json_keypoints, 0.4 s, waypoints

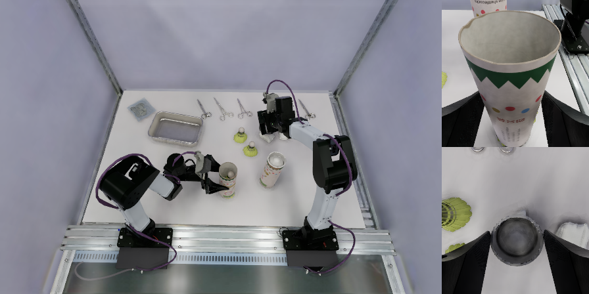R 480 -178 80, 68 27 -68, 37 -93 1, 65. L 195 6 126, -3 -100 0, -100 3 1, 64. Camera -171 16 963, 52 1 -86, 1 -100 -1
{"right": {"points": [398.2, -210.4, 161.8, 464.1, -139.1, 79.5, 495.7, -217.8, 80.2]}, "left": {"points": [198.6, 126.4, 125.2, 152.5, 7.9, 125.9, 236.8, 5.1, 125.2]}}

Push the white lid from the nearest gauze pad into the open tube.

{"right": {"points": [399.9, -209.2, 162.9, 466.6, -139.8, 80.9, 496.5, -213.6, 81.4]}, "left": {"points": [197.6, 126.3, 124.2, 157.3, 8.0, 124.3, 227.2, 4.9, 123.0]}}
